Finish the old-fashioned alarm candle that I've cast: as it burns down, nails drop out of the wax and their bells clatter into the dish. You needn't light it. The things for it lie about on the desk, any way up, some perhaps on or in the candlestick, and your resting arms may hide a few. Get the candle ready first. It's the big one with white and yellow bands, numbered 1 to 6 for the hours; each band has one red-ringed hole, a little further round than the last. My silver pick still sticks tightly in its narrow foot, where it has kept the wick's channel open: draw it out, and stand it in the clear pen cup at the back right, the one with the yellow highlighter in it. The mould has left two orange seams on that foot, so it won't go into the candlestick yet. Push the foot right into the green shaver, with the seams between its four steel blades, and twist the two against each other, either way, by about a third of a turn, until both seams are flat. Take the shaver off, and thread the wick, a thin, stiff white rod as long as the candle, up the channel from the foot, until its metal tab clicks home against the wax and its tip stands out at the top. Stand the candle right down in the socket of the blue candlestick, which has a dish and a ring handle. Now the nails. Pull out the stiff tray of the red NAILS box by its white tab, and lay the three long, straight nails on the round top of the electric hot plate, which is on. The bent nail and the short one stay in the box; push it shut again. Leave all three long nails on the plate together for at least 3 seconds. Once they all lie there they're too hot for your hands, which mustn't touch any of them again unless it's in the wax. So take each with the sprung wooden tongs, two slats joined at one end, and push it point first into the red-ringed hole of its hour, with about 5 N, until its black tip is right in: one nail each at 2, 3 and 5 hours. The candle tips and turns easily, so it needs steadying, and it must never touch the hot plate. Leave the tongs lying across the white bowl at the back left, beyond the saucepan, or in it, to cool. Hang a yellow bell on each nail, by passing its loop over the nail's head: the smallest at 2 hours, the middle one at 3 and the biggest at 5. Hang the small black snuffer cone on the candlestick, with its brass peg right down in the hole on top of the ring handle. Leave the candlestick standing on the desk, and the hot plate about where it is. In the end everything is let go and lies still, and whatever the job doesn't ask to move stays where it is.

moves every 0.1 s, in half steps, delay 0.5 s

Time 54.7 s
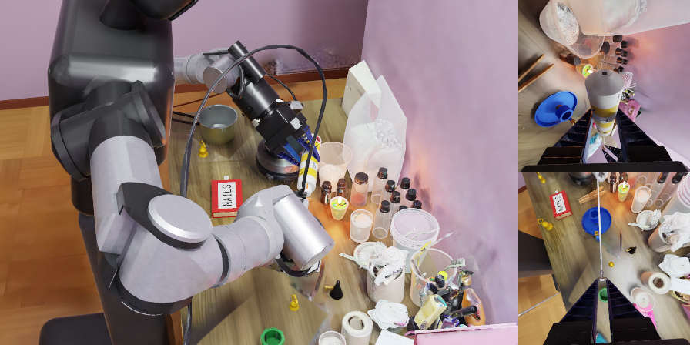C542 R514737444500586551598511482017e473642372 L533736519568560458561422486040e428706580

R503498537
R503496546
R506492562 L498500496
R506494566
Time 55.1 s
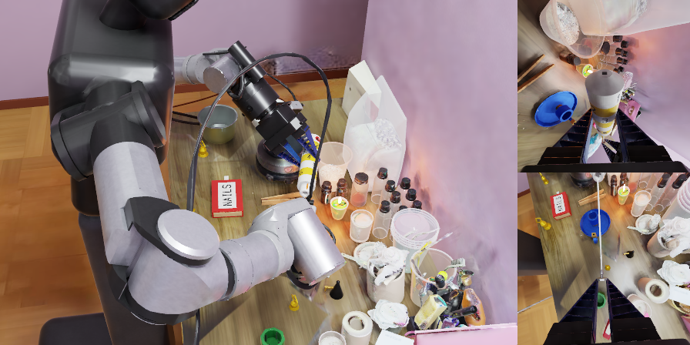C542 R519740445499584554598511486017e475648373 L533736519568560458561422486040e428706580

R502496548
R503496550
R506496562
R504494547
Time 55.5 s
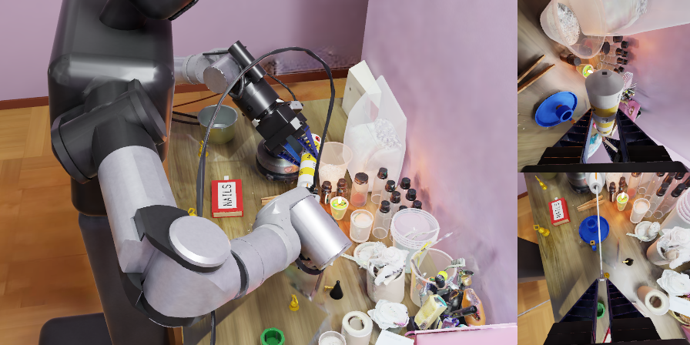C542 R520740454499585553598511485017e479653375 L532736519568560458561422486040e428706580

R505496545
R508498561
R506496548
R505496545
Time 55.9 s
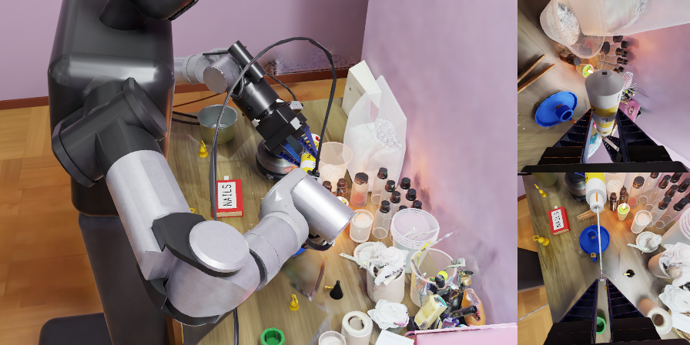C542 R522739466499584554598511486017e485659380 L532736519568560458561422486040e428706580

R506496553
R507496546
R506498535
R505500533
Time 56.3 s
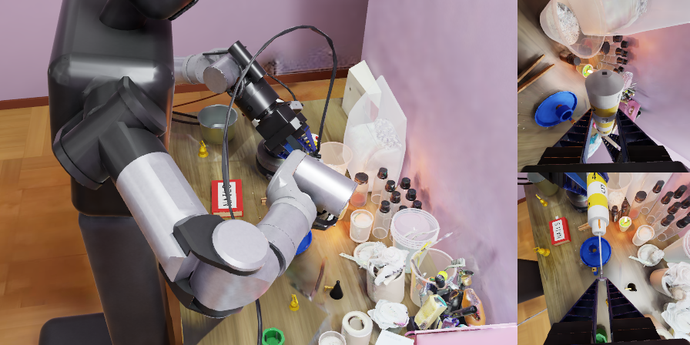C542 R523738476498584554598511486017e492664386 L533735519568560458561422486040e428706580

R506498530
R505498524
R504500521
R504500516
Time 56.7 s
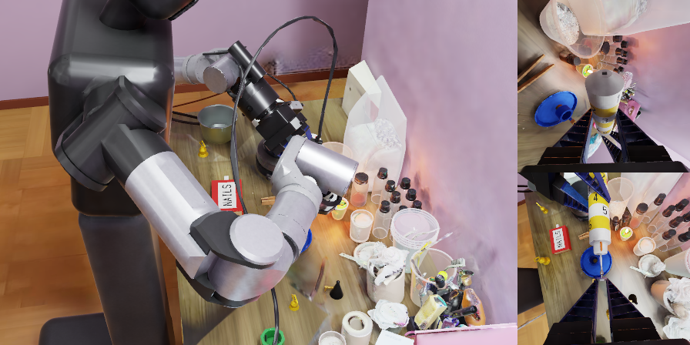C542 R524737485498584554598511486017e497667393 L533735519568560458561422486040e428706580

R503500510
R501500502500500500514
R500500500500500500508
R500500500500500500505
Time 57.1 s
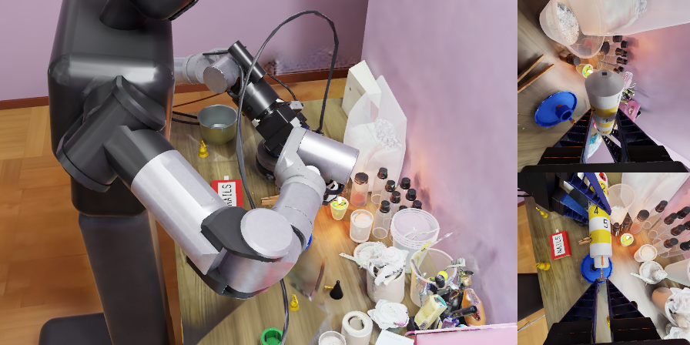C542 R525737491498584554598511486017e499669397 L533735519568560458561422486040e428706580

hold
hold
hold
R500502496
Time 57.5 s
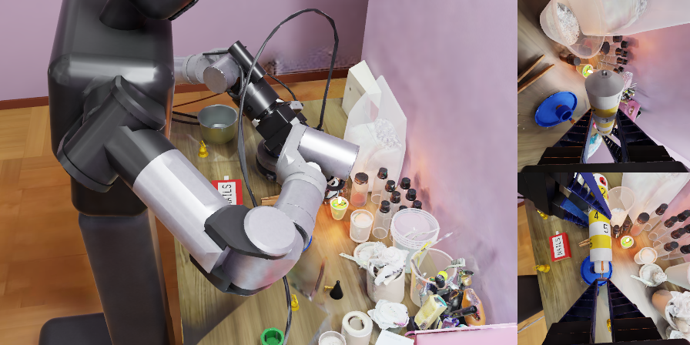C542 R526737492498584554598511486026e500669398 L533736519568560458561422486040e428706580

R498502492
R496502488
R495502489
R496500491
R496500496500500500483e498490492
R497500499500500500483
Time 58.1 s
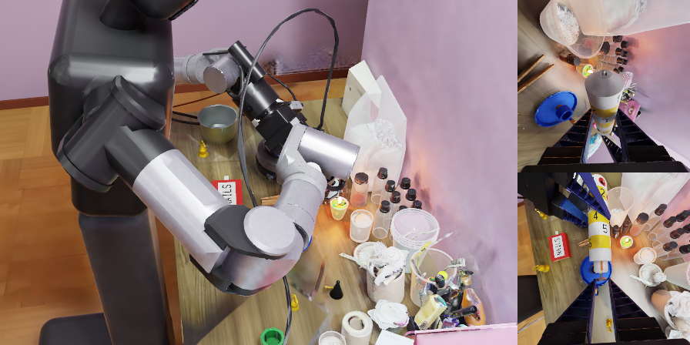C542 R526737491499584554598511486025e500669397 L533736519568560458561422486040e428706580

R497500499500500500492
hold
hold
hold
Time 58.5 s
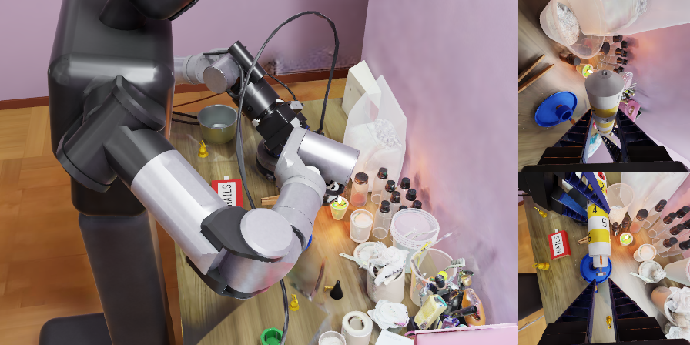C542 R526737489499584554598511486016e499668396 L533736519568560458561422486040e428706580

hold
hold
hold
hold
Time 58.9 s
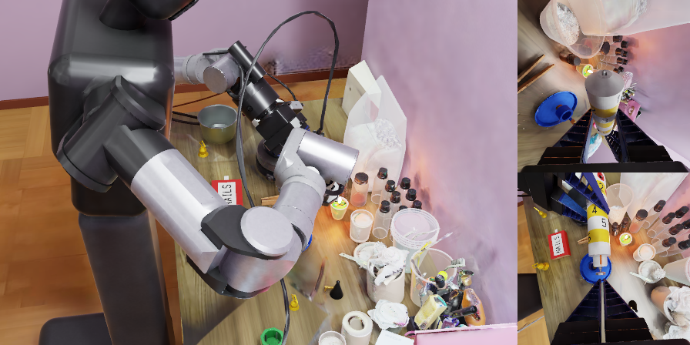C542 R525737489499584554598511486006e499668396 L533736519568560458561422486040e428706580

hold
R500500504
R500500509
R502498513
R504498509
R504500509
R503500510
R504498512
R503498510
R503498510
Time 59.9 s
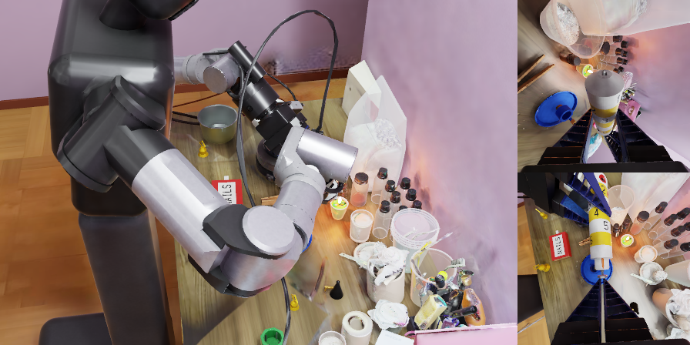C542 R525737491499584554598511486006e500668397 L533736519568560458561422486040e428706580

R504498512
R504498512
R505496513
R504496516 L498500496
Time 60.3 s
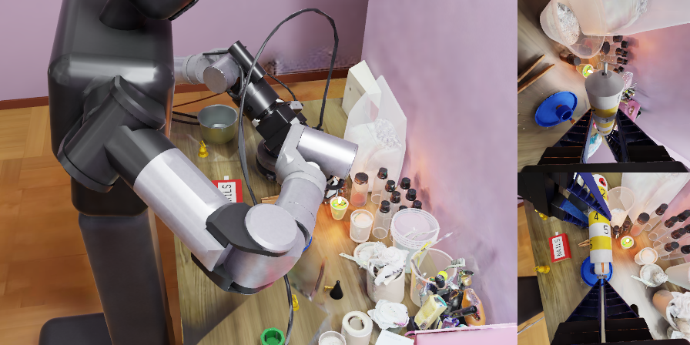C542 R525737493499584554598511486006e501669399 L532736519568560458561422486040e428706580

R503494519 L497500495
R501494515 L496498493
R500500500500500500500 L496498491
L496498491
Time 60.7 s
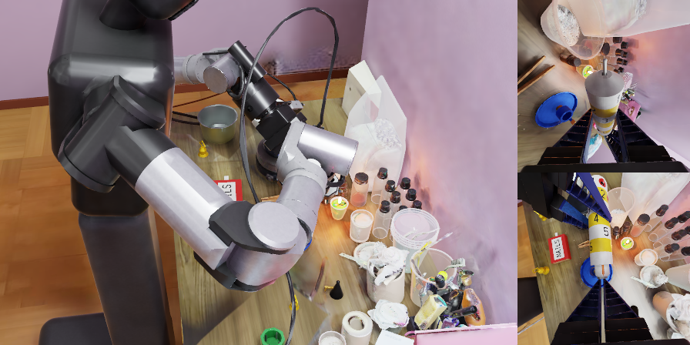C542 R526737494499585553598511485006e502669400 L533736519568560459561422486040e428706580

L496498491
R500498504 L496498493
R500498504 L497498495
R500498504 L499498494
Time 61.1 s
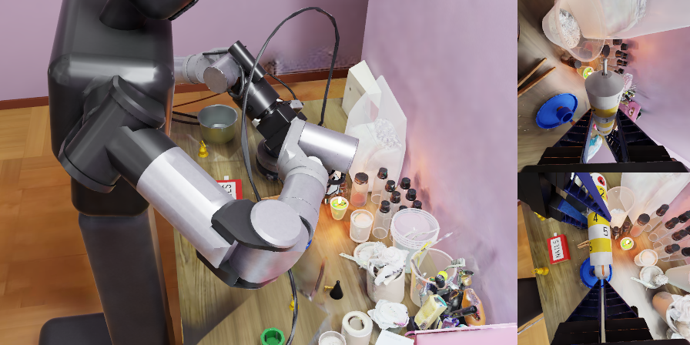C542 R526737494499585552598511485006e502669401 L533736520569561460561422486040e428706580

R502498504 L499498494
R501492493 L496494493509508491490
R499484480 L496488491521516483490
R503488474500500496500 L495488494526518480490
R502500472497500495500 L497488499526516480490
R504516476495502494500 L498488501525516478490
R507526479493502490500 L500488500525518478490
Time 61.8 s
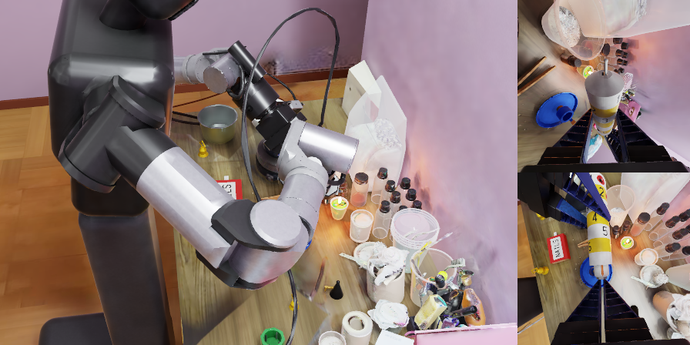C542 R526737493498585552598511485006e502669400 L533735518569559459558420483040e428706580

R504532478493500490500 L498490501526518480490
R504532478495500489500 L498488501528516479490
R508530476496500488500 L498488501526516480490e496496506
R505530475496500488500 L499488498525518478490
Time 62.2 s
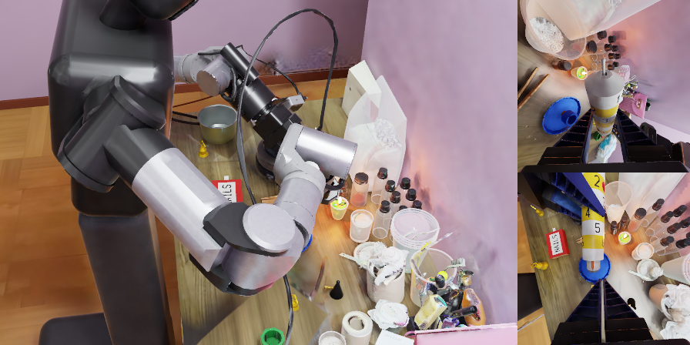C542 R527737488502586550598507484006e500667396 L531732516572556460542418462040e428705582

R508528471498498487500 L499488503525516478490
R506524472501496488500 L496490502526516480490
R512522470502496490500 L498490501526516480490
R512522470501494493500 L500488500528516479490
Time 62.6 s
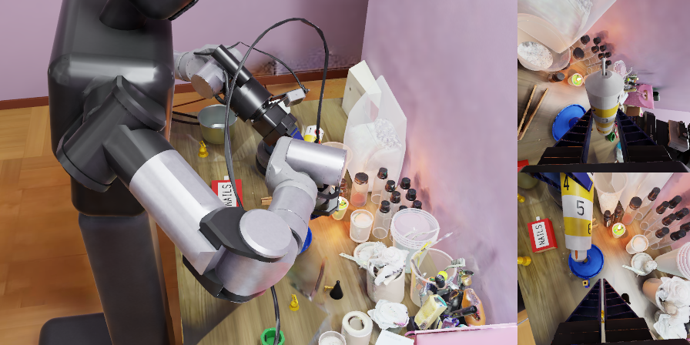C542 R529744483510588547599498483006e497668394 L530730515575553460524422442040e428703585

R516522465500496496520 L500486500527516478490
R517520467501496497520 L499486498525518478490
R519518466500496500511 L497488499526518480490
R520518465499496503500 L500488500527516478490
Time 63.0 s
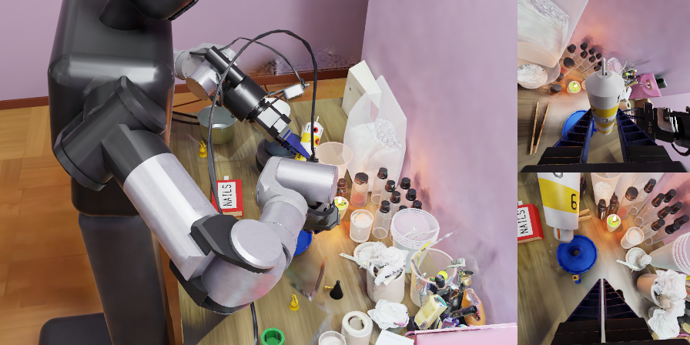C542 R531748478517586548598489485006e493669390 L530727514577548459504432427040e428701588

R523520466497496504500 L500488500525516478490
R524520468496498504500 L498488501526516480490
R526518471495498507500 L500486500527516478490
R522518473495496507500 L499486498527518478490
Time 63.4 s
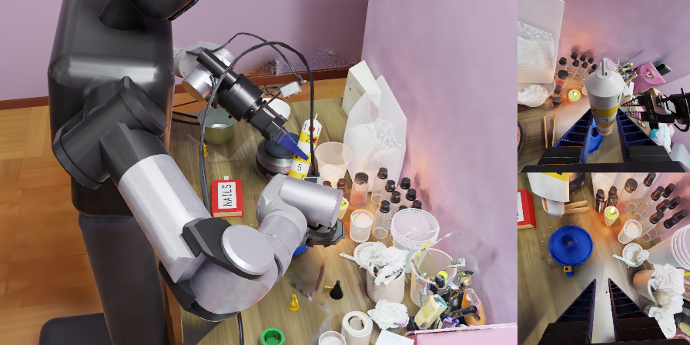C542 R534752471516586549599487490025e491667387 L529725513579544457484447417040e429698591

R522516473495498507500 L500488500524516481490
R518514478495500507500 L503488501521512483490
R518512482496500504500 L501492502516510487490
R511506490 L502496504510504493490
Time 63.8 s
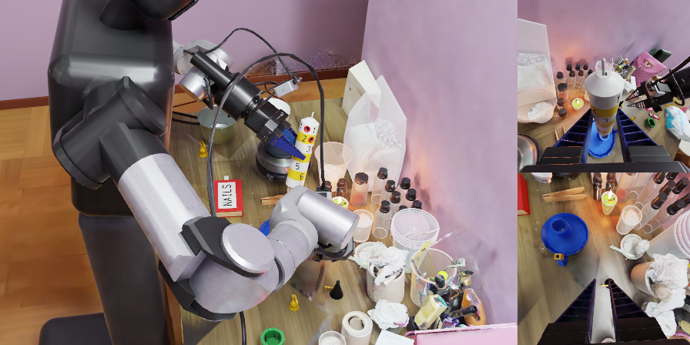C542 R537757465511587547599492493025e491667387 L528722512580540455466467412040e430695594

R507504492496498502500 L504494504510504493490e497500499
R507506492497498504500 L504494504509504491490
R510506493497500504500 L505494506507504492490
R509506491 L503496505510504493490
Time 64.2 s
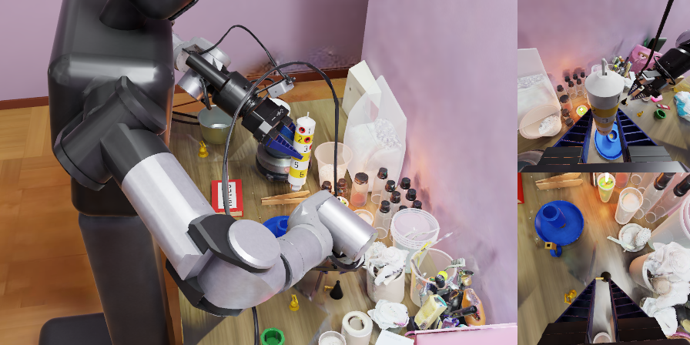C542 R541760460506589545600496494025e493668389 L527720511579538452454484413040e432693597

R508504494496498502500 L503498505510504493490
R507506492 L503496505510504493490
R507502496499500503500 L504496504508502494490
R504502498 L505498506
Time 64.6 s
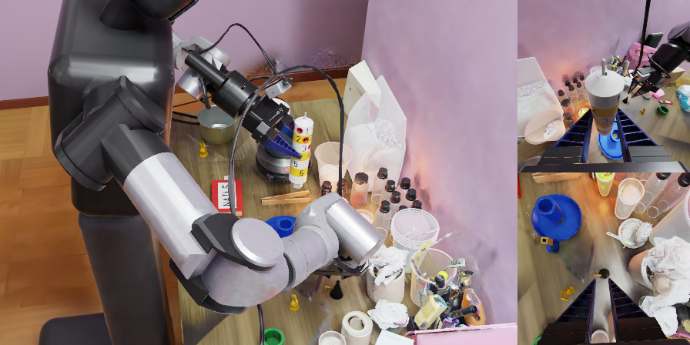C542 R542761458504590543600498494025e495668391 L527719510579536450450490414040e432692597

R504498500 L505500506
R503498501 L505500506
L505500506
L505500506
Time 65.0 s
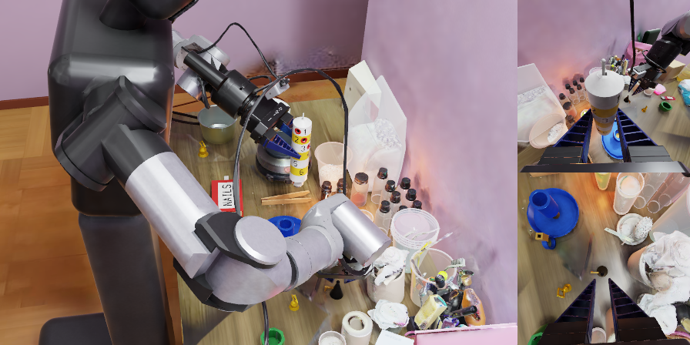C542 R543762457502591541600500495025e495669392 L526718510579536450447497415040e432692598

L503500505
L503500505
hold
hold
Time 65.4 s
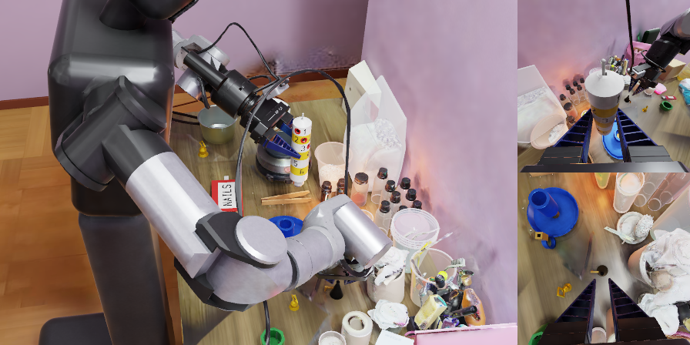C542 R543762457502591541600500495025e496669392 L527718510579536450447497415040e432692598

hold
hold
hold
hold
